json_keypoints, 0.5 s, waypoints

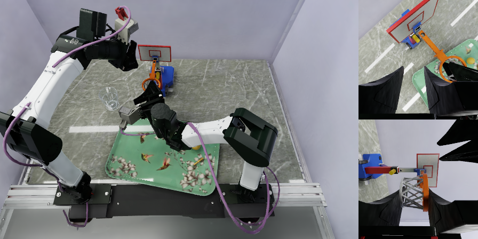R 328 51 250, 89 45 0, 0 0 100, 41. L 392 117 320, 59 -55 -59, -68 -73 0, 39. Camera -197 -38 878, 53 -2 -85, -1 -100 1
{"right": {"points": [221.2, -2.9, 250.0, 328.3, 51.3, 219.7, 328.3, 51.2, 280.4]}, "left": {"points": [321.0, 183.2, 389.9, 372.0, 95.3, 319.7, 412.1, 138.4, 319.5]}}

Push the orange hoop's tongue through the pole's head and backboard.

{"right": {"points": [227.0, -5.0, 250.0, 333.9, 49.4, 225.6, 334.0, 49.4, 274.2]}, "left": {"points": [321.0, 183.2, 389.9, 371.8, 95.1, 319.7, 412.3, 138.6, 319.5]}}
